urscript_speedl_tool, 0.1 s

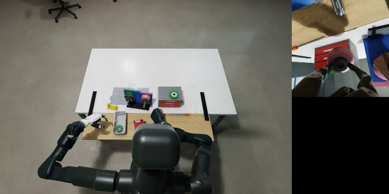R 76 1148 576, 31 60 74, -89 -9 45, 29, tips 8 90 174, 9 139 188, -5 90 119, -23 94 124, -42 95 121. L -293 1082 470, 47 87 -16, 29 2 96, 38, tips -14 107 165, -14 169 173, 1 110 113, 22 112 112, 38 116 113. Camera 1257, -1 85 53, 100 1 0

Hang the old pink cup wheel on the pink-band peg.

speedl(in_tool([-0.020, 0.102, -0.056, -0.21, -0.65, -0.14]), a=5) # right
rq_move(255) # right
set_thumb([0.000, 0.000, 0.000]) # right
set_index([0.000, 0.000, 0.000]) # right
set_middle([0.000, 0.000, 0.000]) # right
set_ring([0.000, 0.000, 0.000]) # right
set_little([0.000, 0.000, 0.000]) # right
speedl(in_tool([0.000, 0.000, 0.000, 0.00, 0.00, 0.00]), a=5) # left
rq_move(139) # left
set_thumb([0.000, 0.000, 0.000]) # left
set_index([0.000, 0.000, 0.000]) # left
set_middle([0.000, 0.000, 0.000]) # left
set_ring([0.000, 0.000, 0.000]) # left
set_little([0.000, 0.000, 0.000]) # left
